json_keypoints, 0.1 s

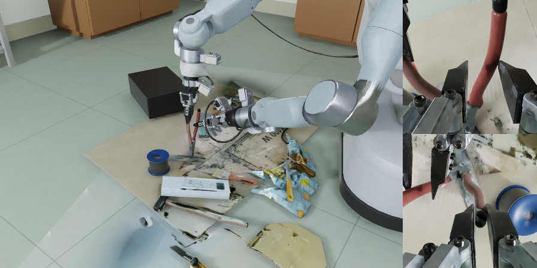R 558 91 157, 2 20 -98, 9 98 20, 11. L 536 44 119, 85 -26 -45, -42 -86 -29, 26. Camera 197 1084 791, 25 -80 -55, -95 -30 0
{"right": {"points": [554.7, 66.6, 274.9, 556.2, 75.8, 154.3, 558.9, 105.6, 160.5]}, "left": {"points": [434.1, 75.8, 173.0, 526.7, 24.7, 111.9, 546.0, 64.1, 125.4]}}

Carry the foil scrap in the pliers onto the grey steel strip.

{"right": {"points": [554.5, 67.7, 273.2, 556.3, 81.5, 153.6, 558.0, 101.0, 157.6]}, "left": {"points": [435.3, 69.4, 166.1, 527.7, 20.7, 103.2, 547.7, 55.3, 120.9]}}
